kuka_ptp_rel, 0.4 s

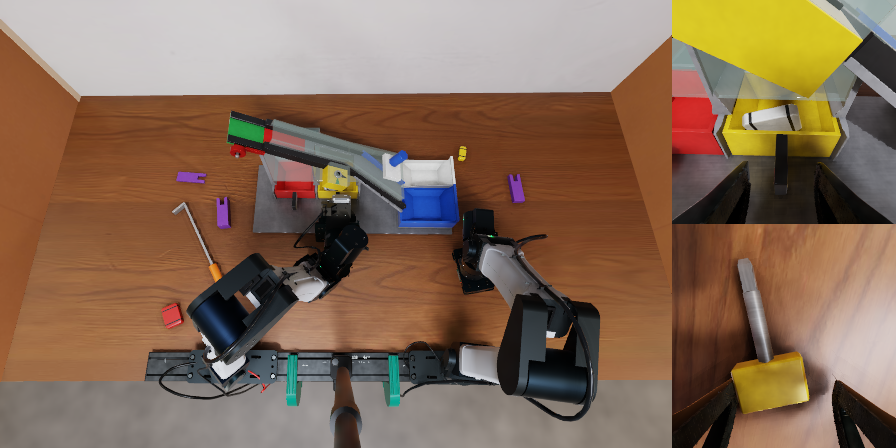R joints -7 89 38 -38 14 74, 212 -316 17, -2 -25 -97, -99 -15 6, 58. L joints -47 111 41 38 -42 -22, 372 13 79, 93 -1 -38, -1 -100 0, 40. Camera 49 9 891, 32 1 -95, 0 -100 -1

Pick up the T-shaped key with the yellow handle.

R: PTP_REL {A1 1.09, A2 -1.03, A3 1.25, A4 -2.51, A5 1.04, A6 -13.27}
R: GRIP(63.8)
L: GRIP(38.6)
